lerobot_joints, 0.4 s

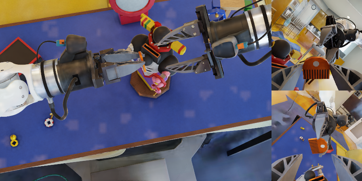R joints 40 -12 -57 -114 41 -35 41, 339 -80 495, 5 91 -42, 78 23 59, 46. L joints 3 -29 37 -104 -111 -9 -53, 344 -14 478, 8 -100 4, -74 -3 67, 41. Camera 78 31 1036, 34 -5 -94, -15 -99 0
{"right_j1.pos": 39.9, "right_j2.pos": -12.3, "right_j3.pos": -57.0, "right_j4.pos": -113.5, "right_j5.pos": 41.4, "right_j6.pos": -34.9, "right_j7.pos": 41.2, "right_grip.pos": 57, "left_j1.pos": 3.1, "left_j2.pos": -28.7, "left_j3.pos": 37.2, "left_j4.pos": -104.2, "left_j5.pos": -110.5, "left_j6.pos": -9.3, "left_j7.pos": -52.9, "left_grip.pos": 51}

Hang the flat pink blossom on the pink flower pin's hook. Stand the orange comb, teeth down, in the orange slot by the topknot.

{"right_j1.pos": 51.7, "right_j2.pos": -10.9, "right_j3.pos": -53.9, "right_j4.pos": -117.7, "right_j5.pos": 39.6, "right_j6.pos": -16.5, "right_j7.pos": 53.6, "right_grip.pos": 57, "left_j1.pos": 0.5, "left_j2.pos": -24.4, "left_j3.pos": 38.6, "left_j4.pos": -115.2, "left_j5.pos": -98.7, "left_j6.pos": -19.8, "left_j7.pos": -31.9, "left_grip.pos": 0}
